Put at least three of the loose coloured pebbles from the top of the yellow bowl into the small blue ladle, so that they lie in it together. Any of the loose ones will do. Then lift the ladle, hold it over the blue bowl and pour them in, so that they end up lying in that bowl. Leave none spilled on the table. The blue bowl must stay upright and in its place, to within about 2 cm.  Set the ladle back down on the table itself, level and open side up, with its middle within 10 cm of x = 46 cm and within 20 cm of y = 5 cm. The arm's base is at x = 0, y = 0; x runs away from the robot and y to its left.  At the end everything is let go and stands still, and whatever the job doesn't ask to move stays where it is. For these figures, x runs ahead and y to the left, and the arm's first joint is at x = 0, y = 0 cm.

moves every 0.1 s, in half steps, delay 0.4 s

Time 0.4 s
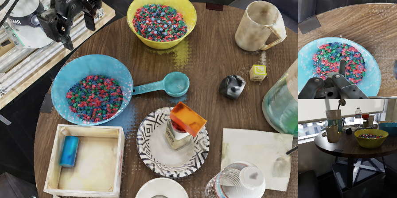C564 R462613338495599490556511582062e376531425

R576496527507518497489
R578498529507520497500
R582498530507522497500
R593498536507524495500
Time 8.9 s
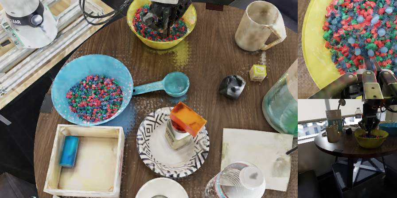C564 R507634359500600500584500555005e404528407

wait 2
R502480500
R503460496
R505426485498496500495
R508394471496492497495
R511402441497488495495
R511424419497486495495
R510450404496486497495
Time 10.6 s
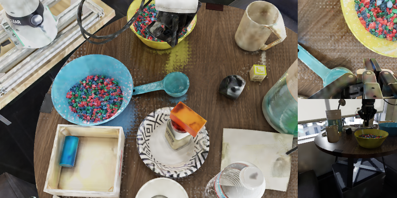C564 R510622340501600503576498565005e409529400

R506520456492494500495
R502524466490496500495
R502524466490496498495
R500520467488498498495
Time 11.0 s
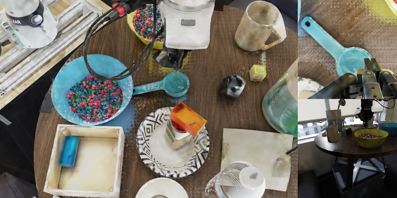C564 R512626328500600504572497569005e415532393

R498508469488498498495
R495504473488498498495
R495502475489498496495
R492504476489498496495
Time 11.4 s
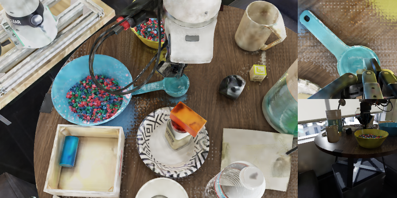C564 R513632327499600505571498571005e418534390

R492508478491500496495
R490510478490500498495
R492506478491500496495
R494498478491500496495
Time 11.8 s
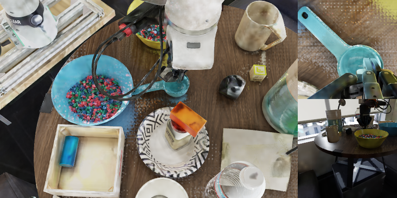C564 R514634326499600505570498571005e419534389

R494492478489500496495
R494488478489500496495
R492488478489500496495
R492488478490500498495
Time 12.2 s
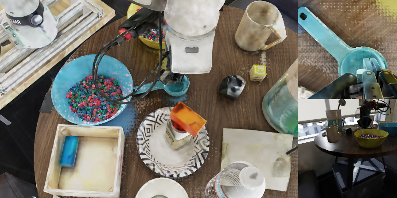C564 R514637326498600505570498571005e420535388

R491488484492500499495
R491488492494500499495
R494490499
R495494503
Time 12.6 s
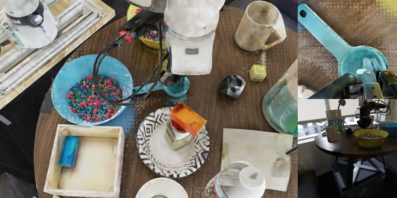C564 R514638325499600503570498571005e420535388

R497498506
hold
hold
hold
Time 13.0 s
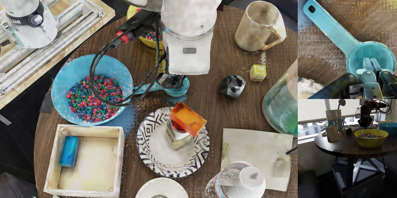C564 R513636323500600500570500572005e419534389

hold
hold
hold
hold
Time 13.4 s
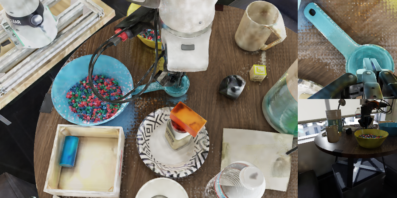C564 R512636323500600500570500572005e418534389

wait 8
R502500498500500500514
R502500498500500500509
R502498498500500500508
hold
hold
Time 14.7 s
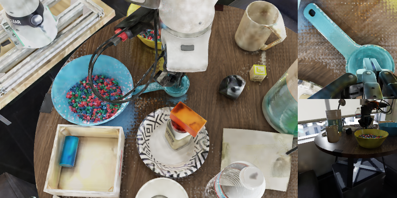C564 R512636323500600500570500571006e418534389

hold
hold
hold
hold
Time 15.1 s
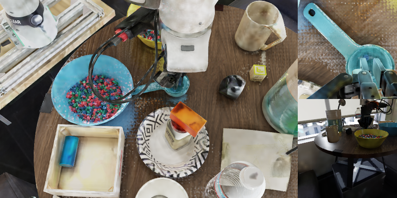C564 R513636323500600500570500571014e418534389

hold
R500480500
R500460500
R495428513500496500500
R490404529502492502500
R481412559502488502500
R474430585502486500500
R469454600502484500500
R463476611502484500500
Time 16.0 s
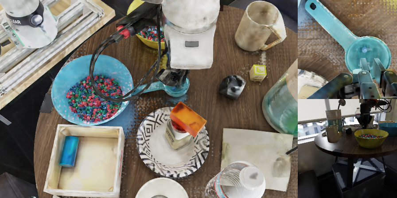C564 R514631322500600500570500571014e418533390

R458488616504484501500
R455492618504486499500
R453492617504486499500
R453492617504486499500
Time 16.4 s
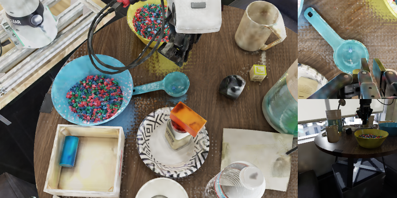C564 R514621331500600499566501575014e413531395

R454492615505486497500
R454504611505486497500
R456514602505488497500
R459522588503488496500
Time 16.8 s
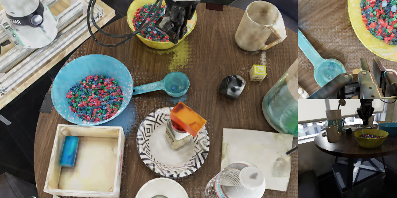C564 R512620345499600498561502579014e408529402

R466524573503490496500
R474518552503494494500
R478522539503496494500
R483524527503498494500
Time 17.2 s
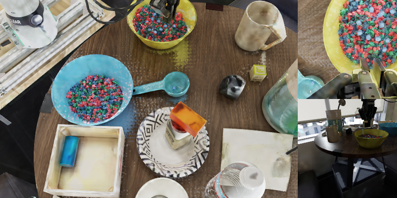C564 R508620360498600499556502583014e402528409

R483526523503498494500
R485524524503500494500
R488522522503500494500
R488520522505500495500
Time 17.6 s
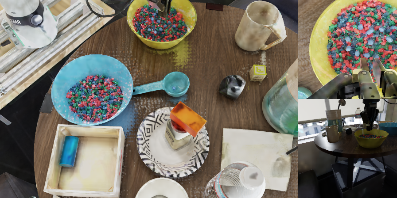C564 R506623366498600498553503585014e399528412

R488520522505500495500
R490518522503500494500
R490512519503500494500
R490508519503500494500
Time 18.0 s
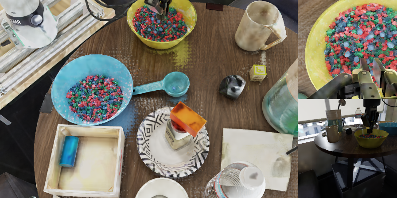C564 R505626367498600498553503585014e399528412

R491504517503500494500
R491502515503500494500
R491502515503500494500
R491502515
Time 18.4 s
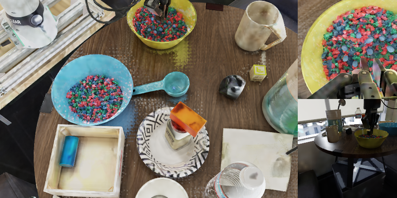C564 R505628368498600499553502585014e399528412

R489500514
R490498508
R493496505
R496498499
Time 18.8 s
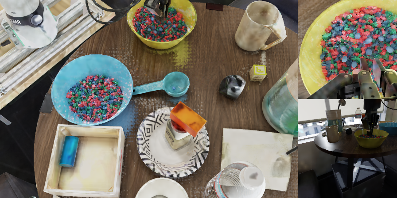C564 R505629368499600499553502585014e398528412

hold
hold
R502502498
R504502499
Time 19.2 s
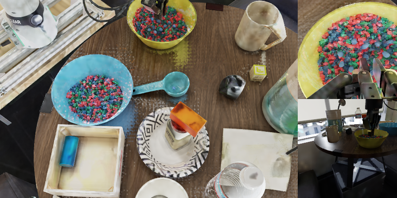C564 R504629370500600500553500585014e396528414

R504502501
R504502501
R504502499
R504502499
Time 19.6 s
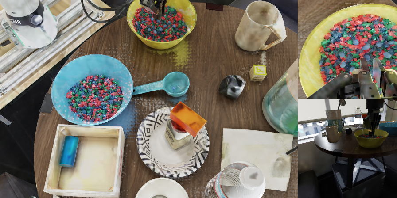C564 R503629370501600500553500585014e396528414

R504502499
R504502499
R504500499
R504498499
R504496499
R504496499
R502496498
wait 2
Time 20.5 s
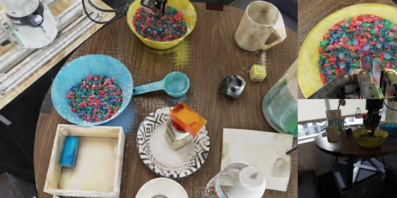C564 R503629370500600500552500585014e396528414

hold
hold
R498510502
R498516502
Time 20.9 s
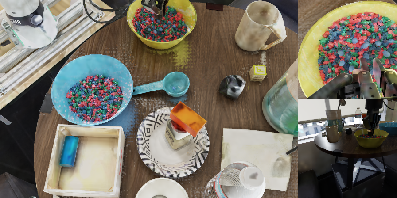C564 R504629370501600500552500585014e396528413

R498522502
R498522502
R498524502
R498524502
R496526501
R494522501
R493518503
